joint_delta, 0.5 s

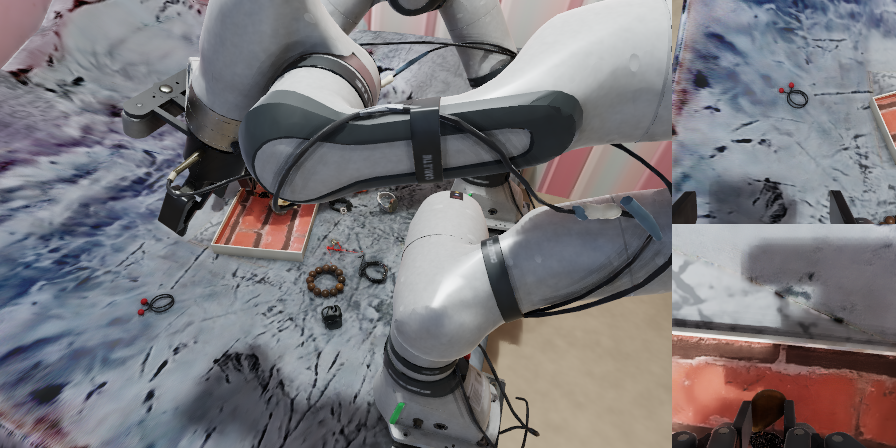R joints 18 33 3 -109 -3 141 2, 587 -79 67, 0 0 -100, 35 -94 0, 26. L joints 7 -63 5 -164 -1 128 10, 346 359 388, 46 -1 -89, 1 -100 1, 89. Camera -21 701 767, 30 -69 -66, -91 -40 0

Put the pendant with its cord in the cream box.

R504554503531494530491475
